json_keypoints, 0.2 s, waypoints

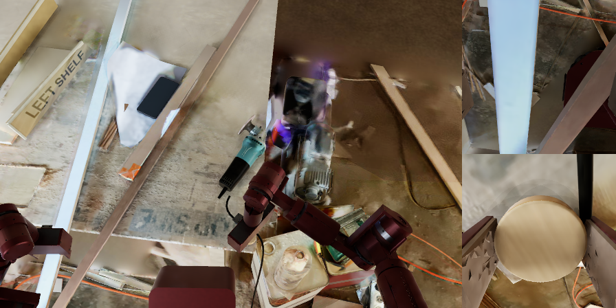R 401 -104 19, 1 1 -100, 76 -65 0, 42. L 330 420 81, -2 1 -100, 2 -100 -1, 74. Camera 48 -46 1180, 47 0 -88, 1 -100 1
{"right": {"points": [400.6, -104.8, 139.5, 377.8, -84.1, 19.4, 424.8, -124.2, 19.5]}, "left": {"points": [332.3, 419.2, 200.6, 331.1, 373.0, 80.3, 329.4, 466.9, 80.9]}}

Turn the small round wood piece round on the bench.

{"right": {"points": [400.5, -104.7, 137.5, 394.4, -96.9, 17.5, 408.1, -111.5, 17.5]}, "left": {"points": [332.5, 419.1, 200.9, 331.3, 373.0, 80.6, 329.5, 466.9, 81.3]}}
